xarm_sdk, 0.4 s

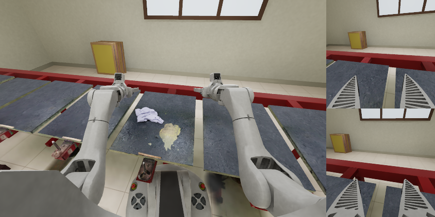R 515 -238 117, 89 -1 -46, -1 -100 0, 119. L 513 259 125, 90 5 -43, 4 -100 -3, 119. Base. Camera -232 24 557, 78 1 -62, 0 -100 -1
right.set_servo_cartesian([515.0, -237.8, 117.1, 179.9, -62.9, -0.7])
right.set_gripper_position(840)
left.set_servo_cartesian([512.6, 259.0, 125.2, -175.5, -64.3, -1.8])
left.set_gripper_position(840)
base.move(0.0, 0.0, 0.0)

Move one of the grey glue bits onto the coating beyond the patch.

right.set_servo_cartesian([515.0, -237.8, 117.4, 179.9, -63.0, -0.7])
left.set_servo_cartesian([512.5, 259.0, 125.3, -175.5, -64.3, -1.8])
base.move(17.4, 1.4, 2.3)
